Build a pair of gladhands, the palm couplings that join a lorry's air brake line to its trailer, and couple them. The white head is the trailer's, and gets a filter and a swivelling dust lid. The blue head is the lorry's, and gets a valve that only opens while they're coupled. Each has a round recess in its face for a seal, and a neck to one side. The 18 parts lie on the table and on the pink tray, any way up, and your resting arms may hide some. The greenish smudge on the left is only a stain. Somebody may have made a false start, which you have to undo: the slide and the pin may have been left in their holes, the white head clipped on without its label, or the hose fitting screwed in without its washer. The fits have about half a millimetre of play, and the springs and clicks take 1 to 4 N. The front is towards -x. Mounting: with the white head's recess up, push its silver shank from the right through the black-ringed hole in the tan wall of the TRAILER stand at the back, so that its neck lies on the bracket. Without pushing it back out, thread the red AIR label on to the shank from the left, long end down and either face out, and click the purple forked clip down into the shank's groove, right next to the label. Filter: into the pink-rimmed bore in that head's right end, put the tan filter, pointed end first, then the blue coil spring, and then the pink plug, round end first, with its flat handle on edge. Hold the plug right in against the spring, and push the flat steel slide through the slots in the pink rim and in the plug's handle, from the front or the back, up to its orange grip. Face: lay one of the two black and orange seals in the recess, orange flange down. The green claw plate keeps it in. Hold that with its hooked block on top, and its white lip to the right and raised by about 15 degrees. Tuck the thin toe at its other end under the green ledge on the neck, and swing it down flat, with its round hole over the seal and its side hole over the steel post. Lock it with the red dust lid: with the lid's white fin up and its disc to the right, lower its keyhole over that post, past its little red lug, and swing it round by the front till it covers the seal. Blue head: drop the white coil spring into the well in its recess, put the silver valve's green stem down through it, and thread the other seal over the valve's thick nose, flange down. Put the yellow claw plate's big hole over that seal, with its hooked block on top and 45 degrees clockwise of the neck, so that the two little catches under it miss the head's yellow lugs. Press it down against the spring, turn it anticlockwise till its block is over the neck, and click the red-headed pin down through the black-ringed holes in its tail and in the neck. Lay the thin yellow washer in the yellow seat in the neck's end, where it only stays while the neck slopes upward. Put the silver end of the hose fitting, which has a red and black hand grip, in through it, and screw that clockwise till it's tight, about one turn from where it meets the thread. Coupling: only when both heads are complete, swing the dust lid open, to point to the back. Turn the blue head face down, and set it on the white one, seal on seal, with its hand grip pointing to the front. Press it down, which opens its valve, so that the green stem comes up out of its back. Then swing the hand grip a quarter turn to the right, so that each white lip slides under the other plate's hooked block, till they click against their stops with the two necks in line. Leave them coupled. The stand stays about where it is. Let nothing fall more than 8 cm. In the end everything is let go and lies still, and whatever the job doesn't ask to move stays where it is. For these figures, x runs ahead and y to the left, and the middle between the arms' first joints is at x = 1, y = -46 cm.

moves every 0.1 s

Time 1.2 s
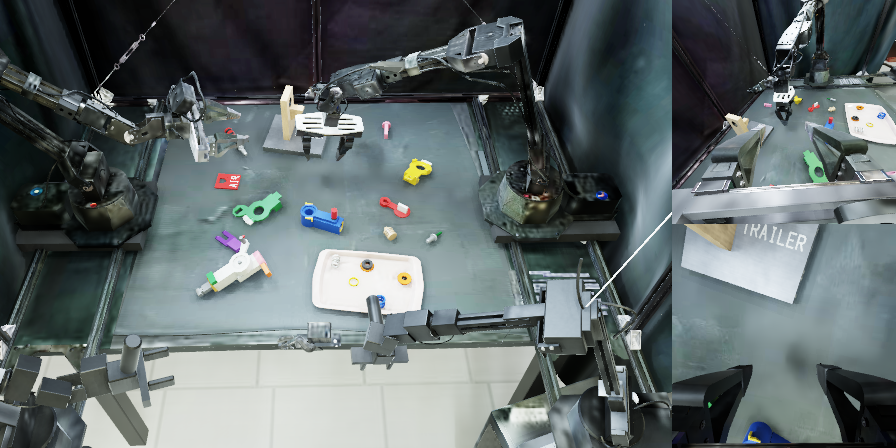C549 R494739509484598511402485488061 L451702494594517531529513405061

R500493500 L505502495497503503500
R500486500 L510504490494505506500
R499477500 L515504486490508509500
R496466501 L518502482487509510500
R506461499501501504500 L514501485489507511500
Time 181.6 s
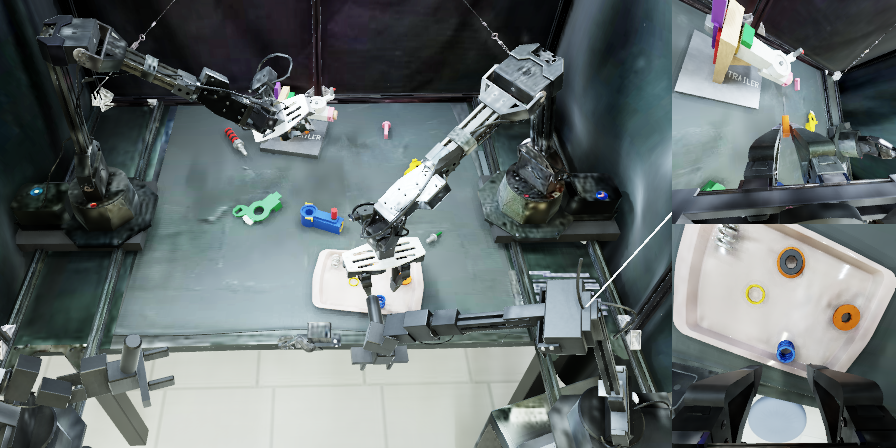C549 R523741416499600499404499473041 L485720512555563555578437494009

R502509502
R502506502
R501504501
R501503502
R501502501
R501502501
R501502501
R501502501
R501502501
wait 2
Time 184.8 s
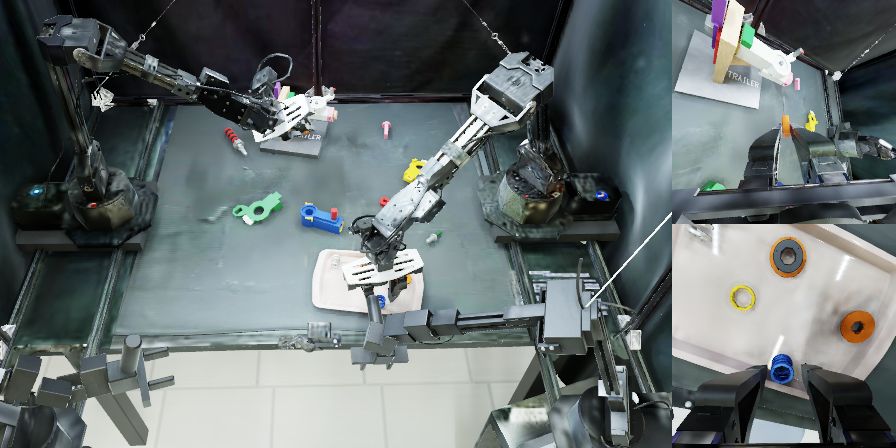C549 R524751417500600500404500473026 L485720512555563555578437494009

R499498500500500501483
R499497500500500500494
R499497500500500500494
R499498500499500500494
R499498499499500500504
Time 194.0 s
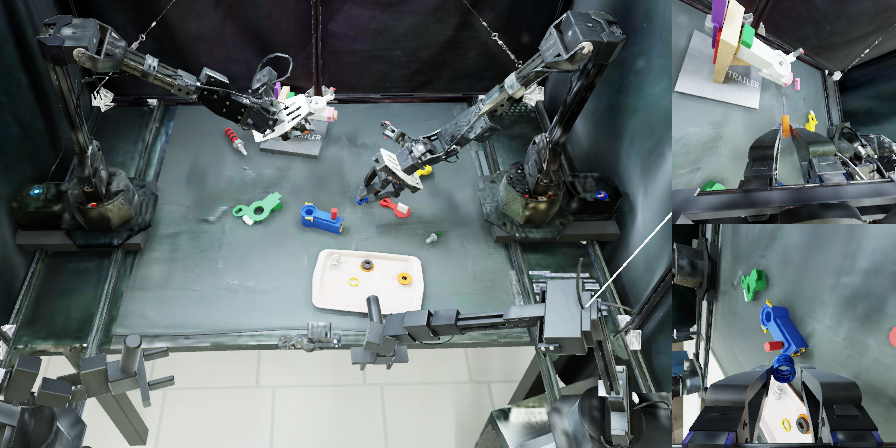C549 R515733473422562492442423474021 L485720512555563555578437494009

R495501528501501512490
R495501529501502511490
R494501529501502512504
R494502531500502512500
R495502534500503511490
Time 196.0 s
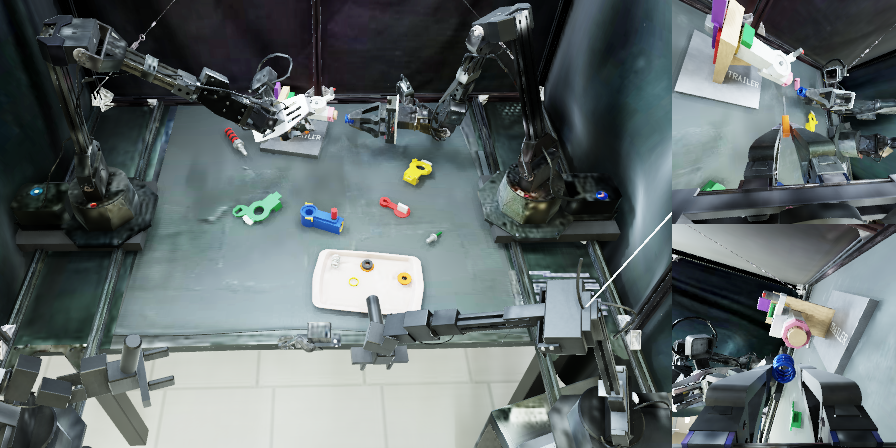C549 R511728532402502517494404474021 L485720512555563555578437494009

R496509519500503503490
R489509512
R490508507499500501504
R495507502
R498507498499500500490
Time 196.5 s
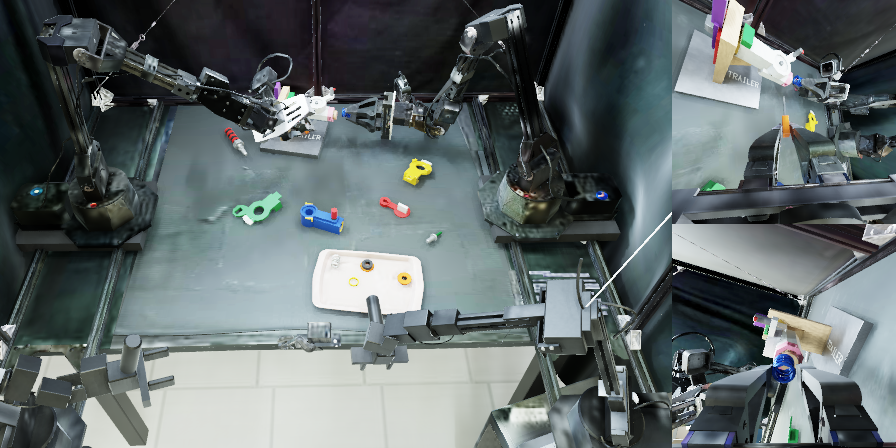C549 R509729538402499519496404473021 L485720512555563555578437494009

R499506496
R499506496499499500504
R499507496
R499506497499499499490
R499506497
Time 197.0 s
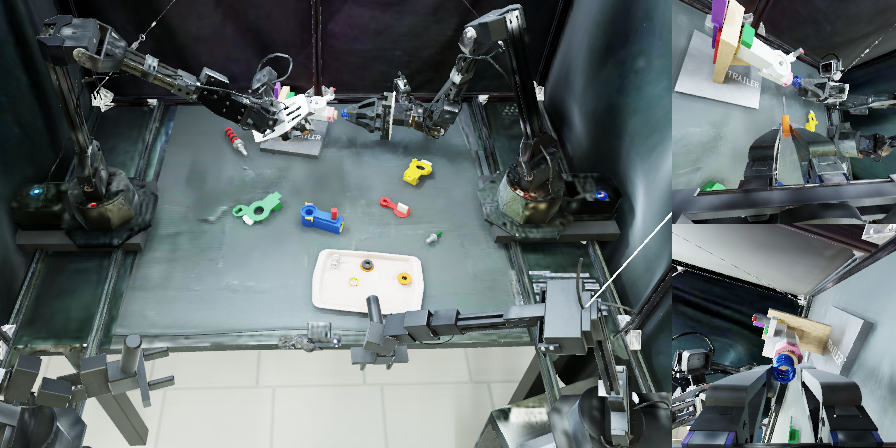C549 R509729538402499519496404473021 L485720512555563555578437494009

R499506497499500500504 L507486502501500497491
R499505497 L513473503503500493491
R500505497499500500490 L513473503503500493491
R499506496 L514466504503500492491
R499506496499499499504 L516459504503500491491
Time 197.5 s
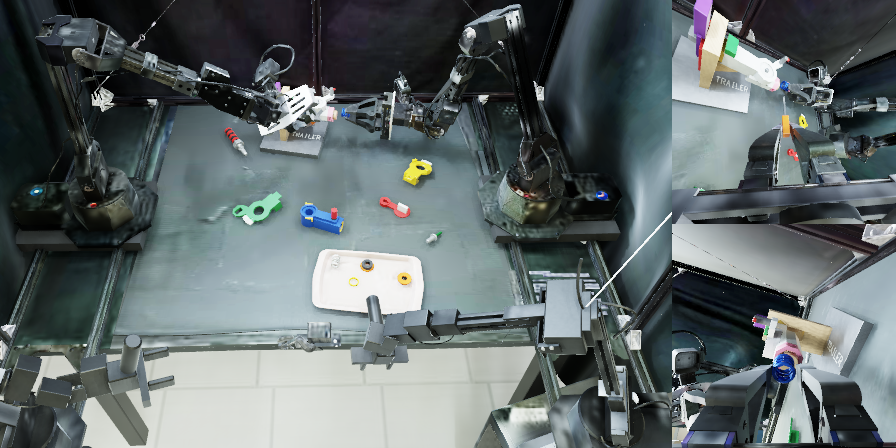C549 R509729538402498520496404474021 L490712513559557557573432492009

R499506496 L518453504504500489491
R500506496499499499490 L512465503503500492491
R499505496 L512464503503500492491
R500505497499500500504 L515458504504500491491
R500505497 L517451505505500490491
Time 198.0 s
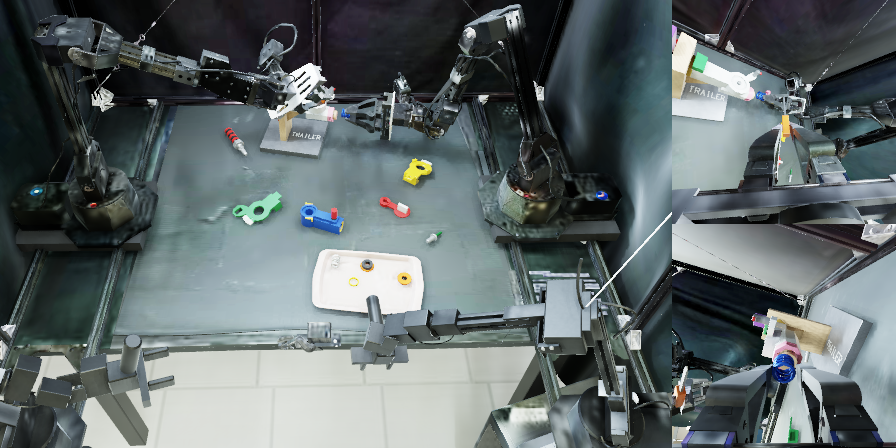C549 R508729538402499520496404474021 L496699515564548560566425490009

R500505497499499500490 L512463503504500493491
R500506496 L515465505506499494491
R499506497499499499504 L521464508509499495491
R499505497 L522467508509499496491
R499505497499500499490 L519493507508499501491
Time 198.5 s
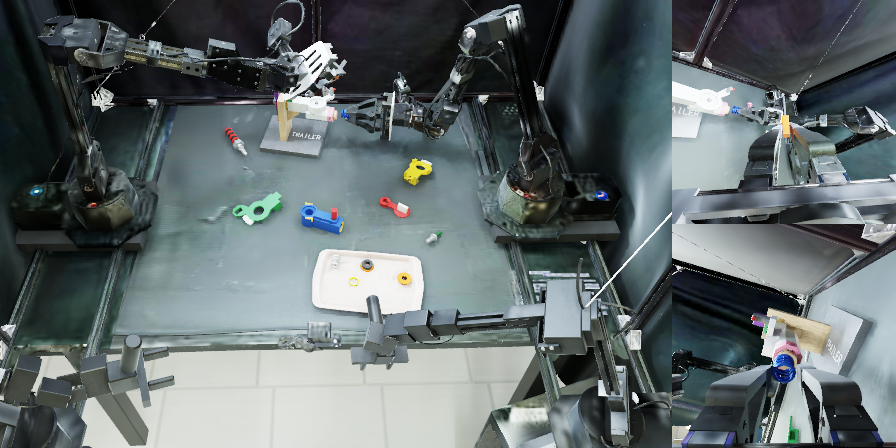C549 R508730537402499519496404473021 L503687518566538565561422484009

R499504497 L516518506506499506491
R500504497499500500504 L514531506506499509491
R500504497 L510534505505499510491
R500505496499499500490 L507536504504499510491
R500504496 L505536503504500510491
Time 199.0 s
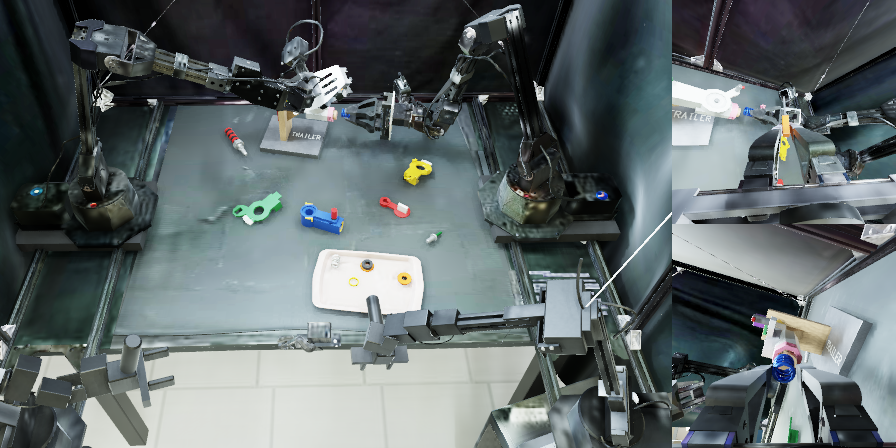C549 R508729538402499520496404474021 L506702521558543569572433481009

R499505496499499500504 L504522501503500506491
R499505496 L501522500502500507491
R500505497499500500490 L499529500502500508491
R500506497 L498537500502500510491
R500506497499499499504 L498526500502501507491
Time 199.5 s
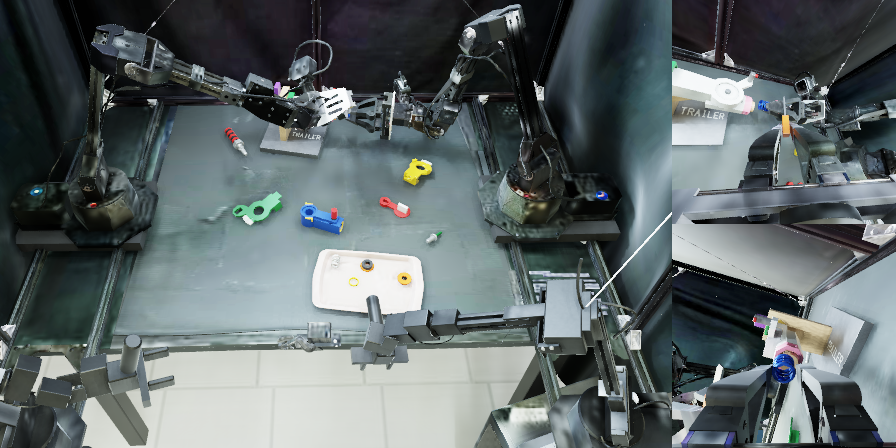C549 R508729538402498520496404473021 L506715522552548571580443480009

R500505497 L495527500502501508491
R499506497499499499490 L493532500502500509491
R499505497 L491538500501500511491
R500505497499500500504 L492527500501501508491
R500505497 L492523499501501507491
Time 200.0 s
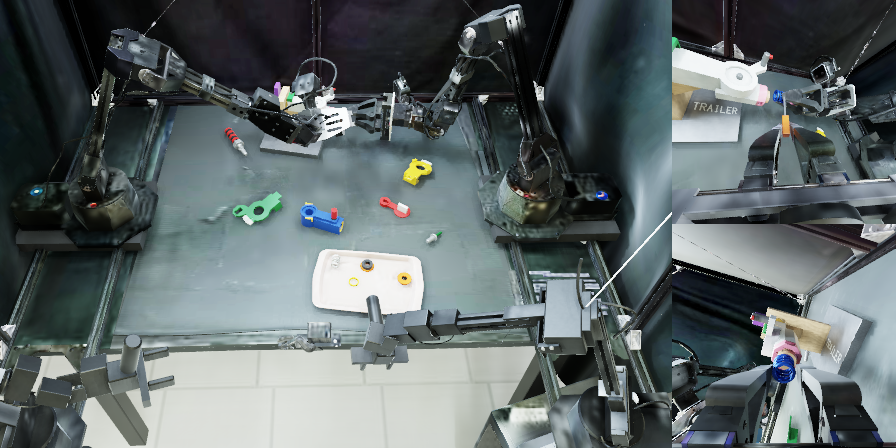C549 R508730537402499519496404474021 L504726522547552571585452478009

R499504497499500500490 L491524500500500507491
R499504496 L491522500500500506491
R499504496499499500504 L492517501501500505491
R500504496 L494513501501500504491
R500504496499499500490 L495510501501499503491
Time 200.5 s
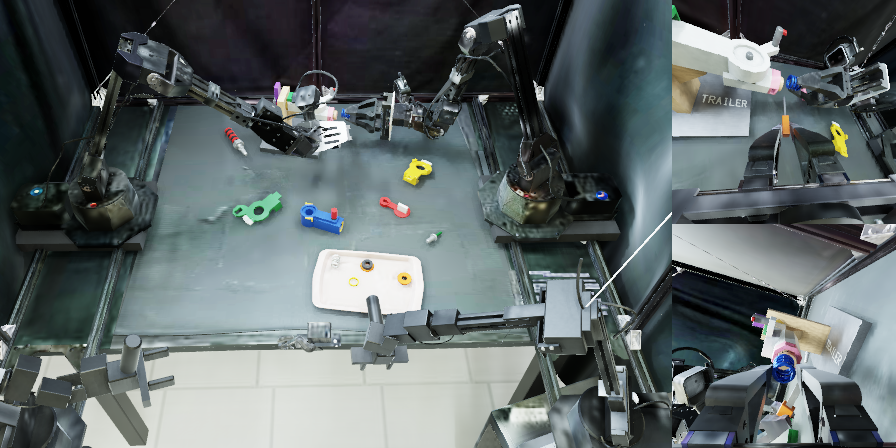C549 R508730538402499520496404474021 L501735521544555571588459477009

R500505497 L495509501
R499505497499499500504 L495508501500500502491
R499504497 L495508501500500503491
R500504497499500500490 L496508501
R500505497 L496505501
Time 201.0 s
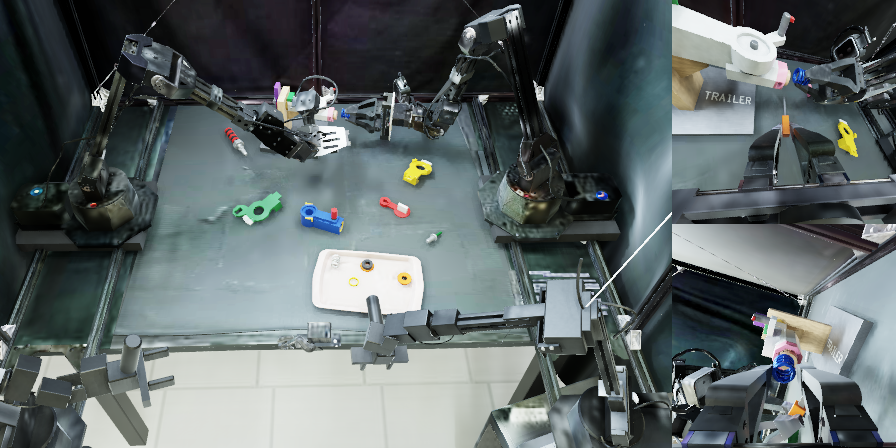C549 R508730538402499519496404473021 L500739522542556571590462477009

R500505497499500499504 L497503501
R500505497 L497501502
R500505497499499499490 L498500501
R500505496 L498500502
R500504496499500500504 L498501501
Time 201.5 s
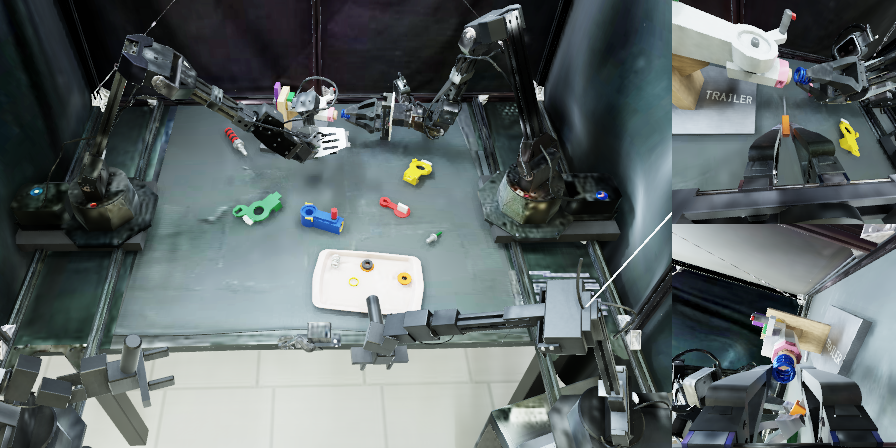C549 R508730538402499519496404474021 L500739522541556571590463477009

R500504497 L498500501
R500504497499500500490 L498500502
R500505496 L498500501
R500505496499499500504 L498500502
R500505496 L498500501
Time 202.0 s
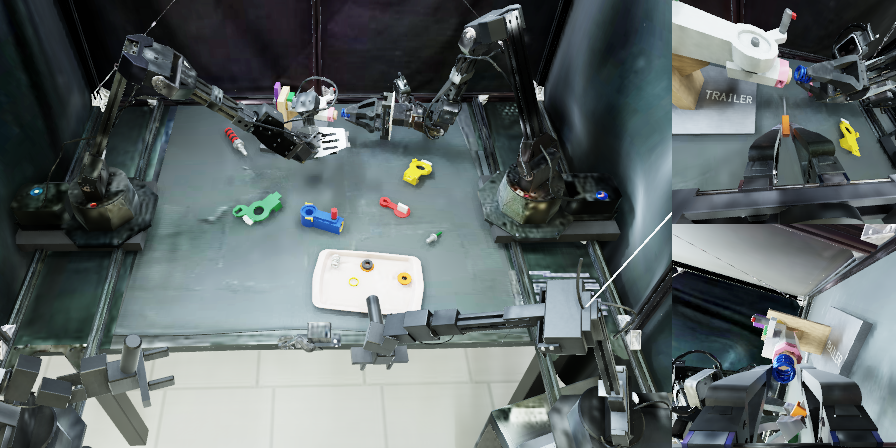C549 R508729538402499520496404474021 L500739522541556571590463477009

R500505496499499499490 L498500502
R499505496 L498500501
R500505496499499499504 L498500502
R500504496 L498500502
R500504497499500500490 L498500501
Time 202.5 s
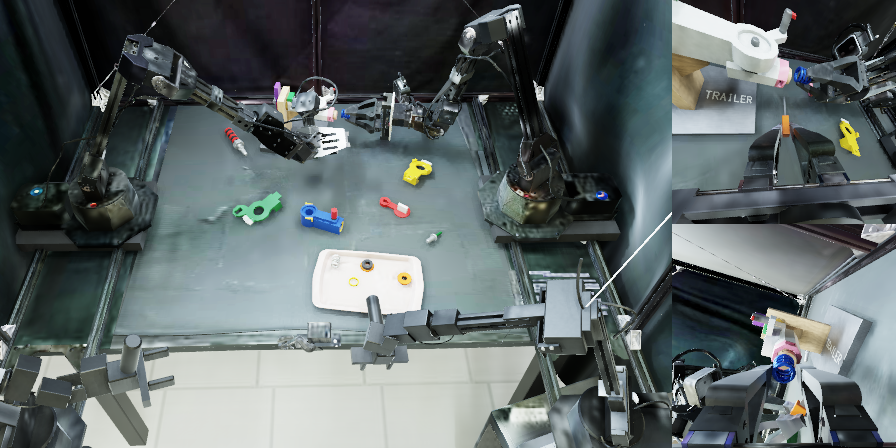C549 R508730537402499519496404474021 L500739522541556571590463477009

R500504497 L498500502
R500504496499500500504 L498500501
R500505497 L498500501
R500505496499499500490 L498500502
R500504496 L498500502
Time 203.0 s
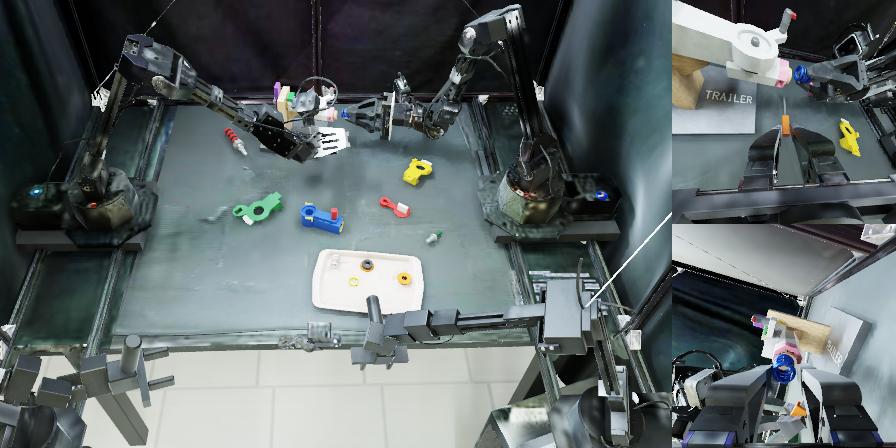C549 R508730538402499520496404474021 L500739522541556571590463477009

R500504497499499500504 L498500501
R500505496 L498500501
R500505497499500499490 L498500501
R500505497 L498500501
R500505497499500500504 L498500501
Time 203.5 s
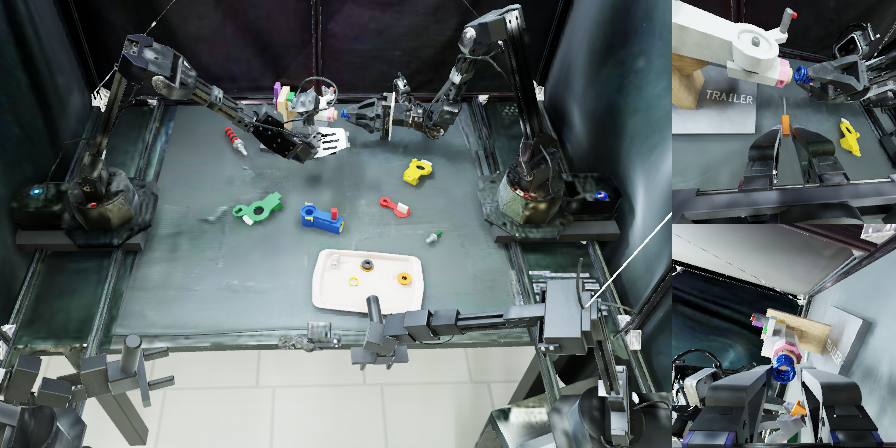C549 R508730538402499519496404474021 L499740522541557571590463477009

R500505497 L498499501
R500504497499499500490 L499499501
R500505496 L499498501
R500505496499499499504 L500498502
R500505497 L500498502
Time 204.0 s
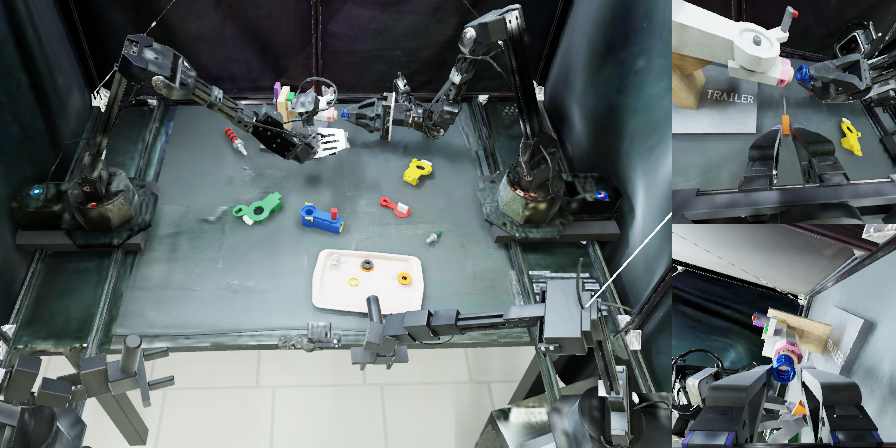C549 R508730537402499519496404473021 L499740522541557571590463477009

R500505497499500499490 L500498502
R500505498 L500498502
R500504497499500500504 L500498501
R500504496 L500498501
R500504497499500500490
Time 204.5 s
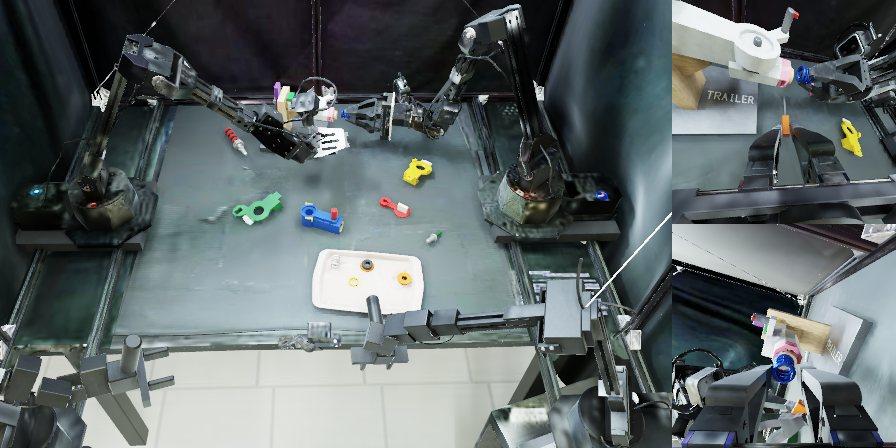C549 R508730538402499519496404474021 L499740522541557571590463477009

R500504497
R500504497499499500504
R500505496
R500505497499500500490 L500498500
R500505497
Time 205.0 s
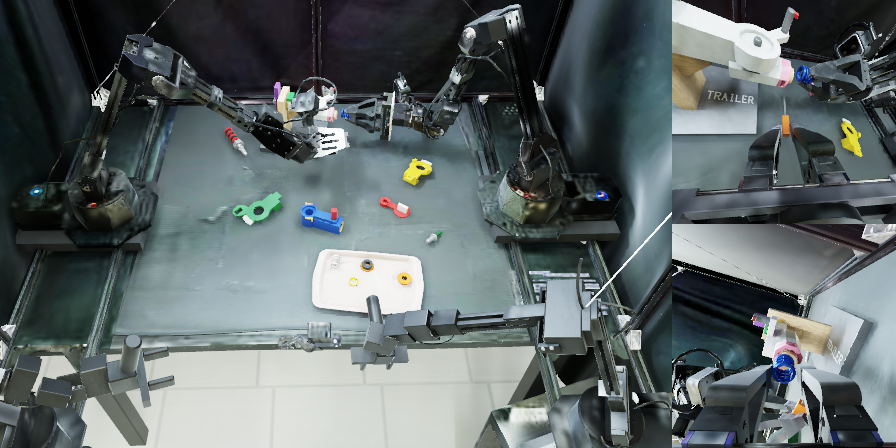C549 R508729538402499520496404474021 L499740522541557571590463477009

R500505496499499500504
R500506496
R500505497499500499490
R500505497
R500506496499500499504
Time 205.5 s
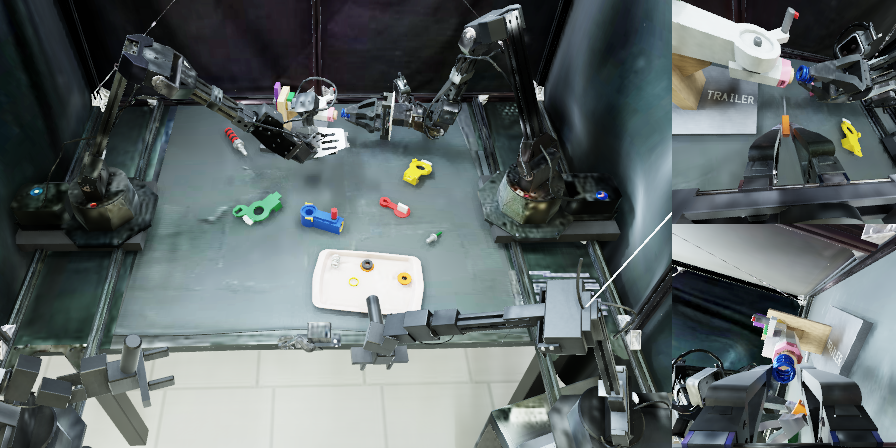C549 R508730538402499520496404474021 L499740522541557571590463477009

R500505497
R500505496499499499490
R500505496
R500505496499499500504
R500504496
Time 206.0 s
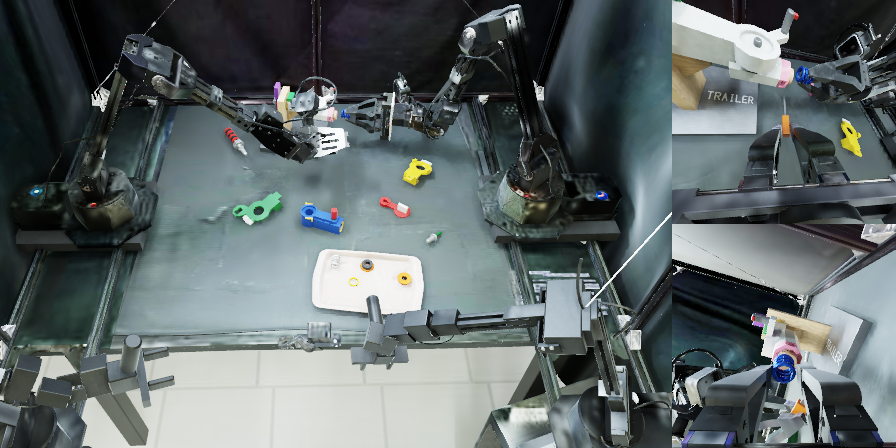C549 R508730538402499519496404474021 L499740522541557572590463477009

R500504497499500500490
R499504497
R500505497499500499504
R500506497
R500505496499499499490
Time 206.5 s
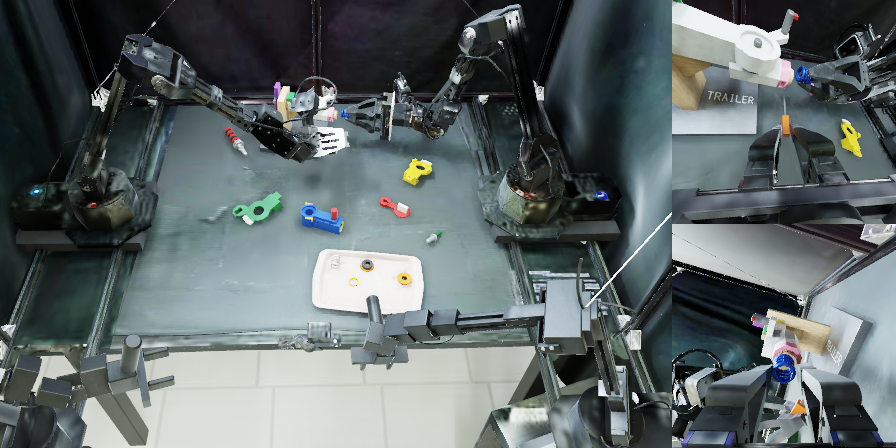C549 R508730538402499520496404474021 L499740522541556572590463477009

R500505496
R500505497499500500504
R500504496
R500505496499499500490
R500505496
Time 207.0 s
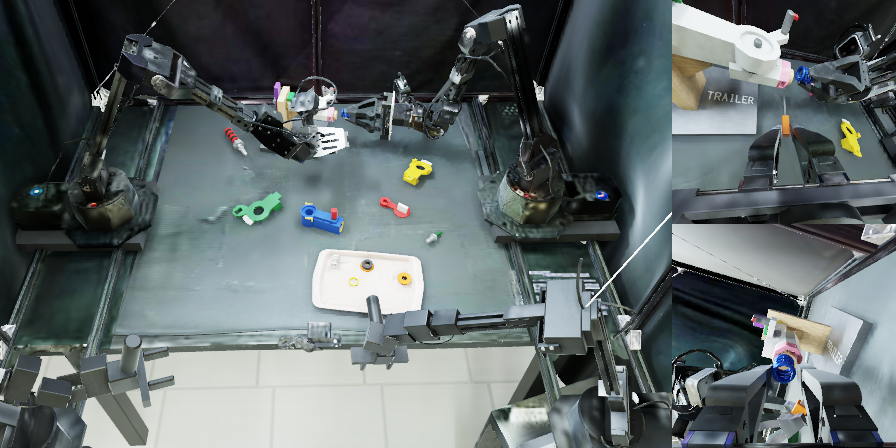C549 R508729538402499520496404474021 L499739522541556572590463477009

R500505497499499499504
R497505497499501498500
R494505498499502498490
R492504498499502497490
R491502498499502497504
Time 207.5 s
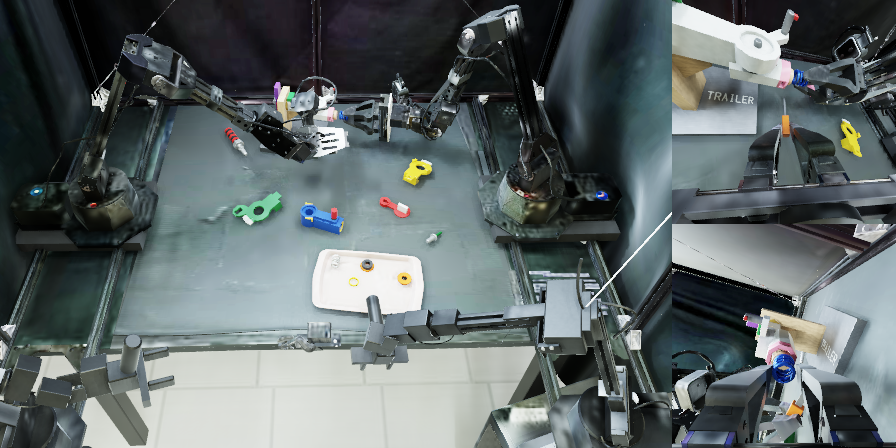C549 R507731538402503522492404475021 L499739522541556572590463477009

R493500499
R496499498500500500490
R498499498
R499499498500500501504
R498499498
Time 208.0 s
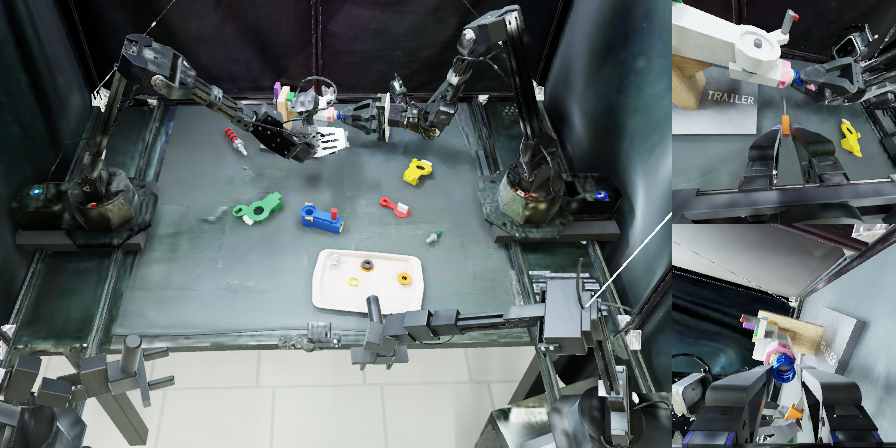C549 R506731538403504523490404475021 L499739522541556572590463477009

R498499497500499501490
R499499497
R499499498500499501504
R498499498
R498499497500500501490
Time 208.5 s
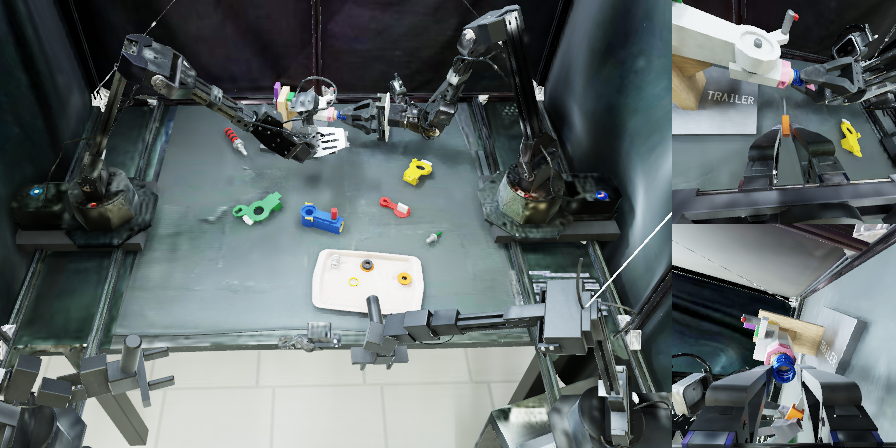C549 R506731538403504523491404475021 L499739522541556572590463477009

R498500498
R499500498500500500504
R499500497
R499500497500499500490
R499500497
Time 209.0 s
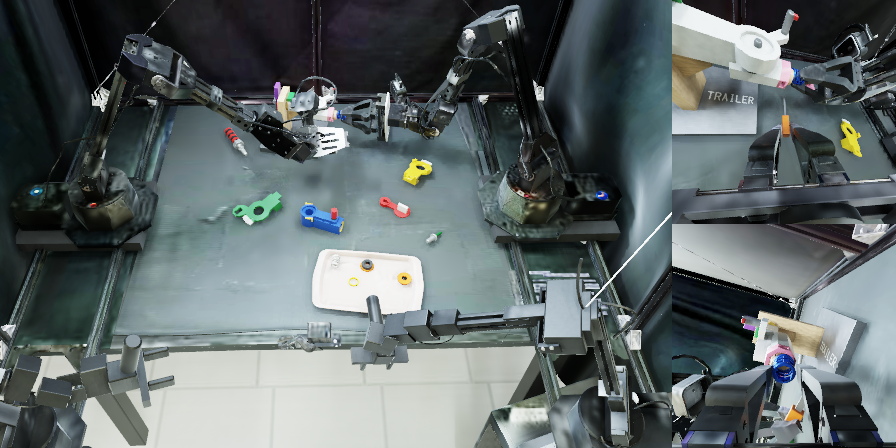C549 R506731538403504523490404475021 L499739522541556572590463477009

R499500497500499501504
R499499497
R499499497500500501490
R499499498
R499500497500499500504
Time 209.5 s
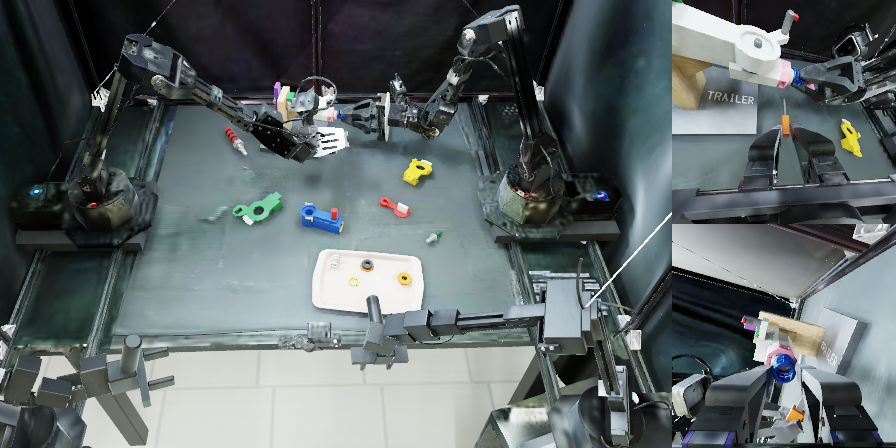C549 R506731538403503523491404475021 L499739522541556572590463477009

R499500497
R499500498500500501490
R499499498
R499500498500500501504
R499501497
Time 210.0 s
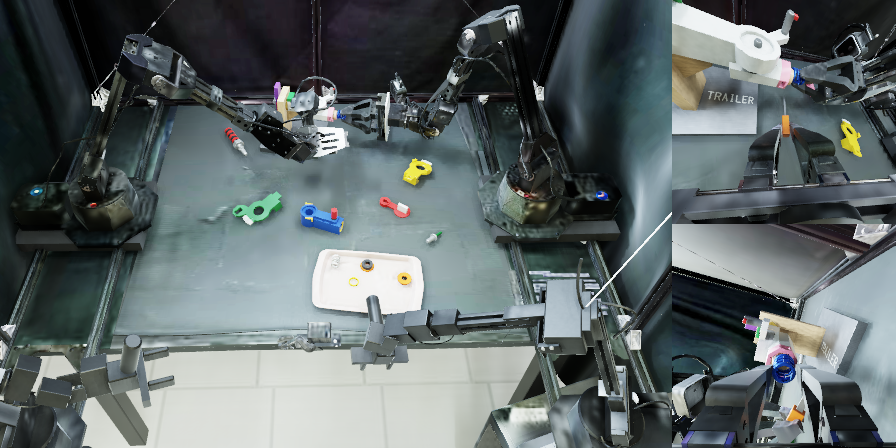C549 R506731538403503523491404475021 L499739522541556572590463477009

R499501497500499500490
R499501497
R499501497500499500504
R499500497
R499500497500500500490
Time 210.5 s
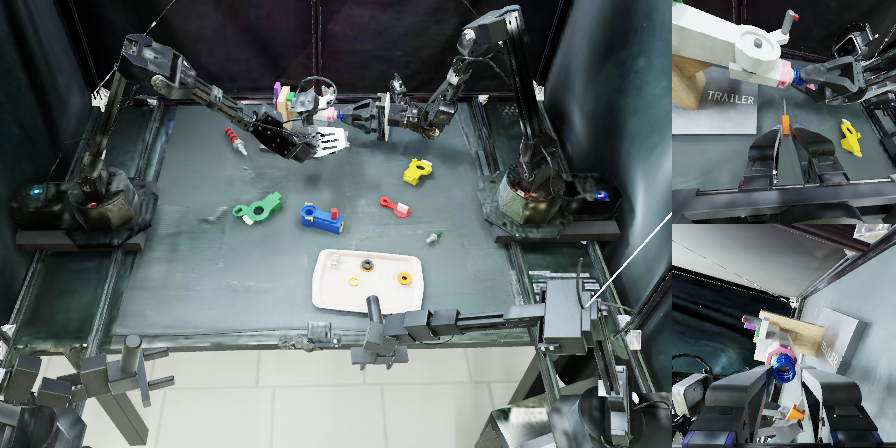C549 R506731538403503523491404475021 L499739522541556572590463477009

R499500498
R499500497500499501504
R499500497
R499500497500499501490
R499500498
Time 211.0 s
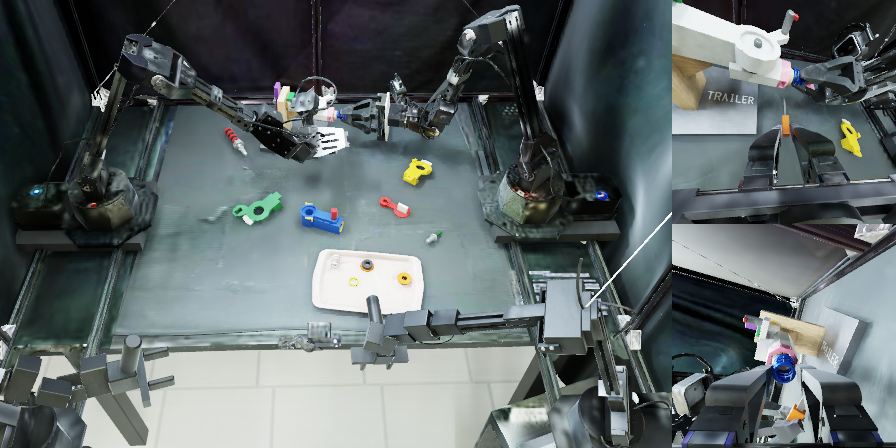C549 R506731538403503523491404475021 L499739522541556572590463477009

R499500498500500500504
R499501498
R497501498500500500490
R495500498
R494500498500499500504
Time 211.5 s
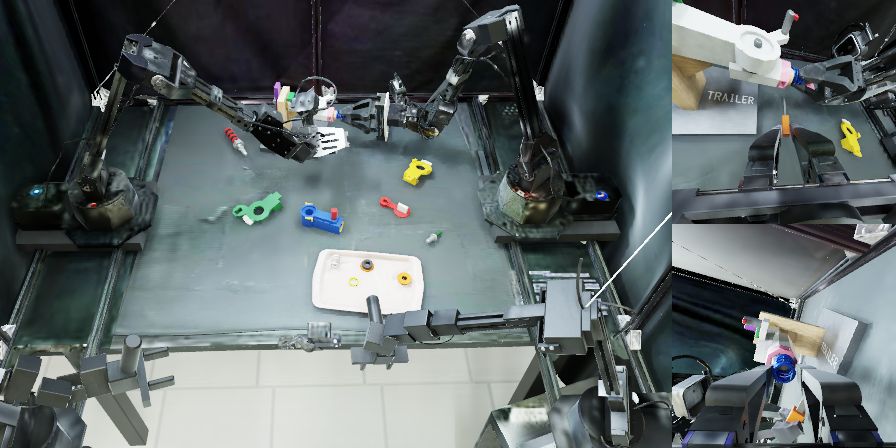C549 R505731538403503523491404475021 L499739522541556572590463477009

R493501497
R495501498500499500490
R496500497
R498501497500499501504
R498501497
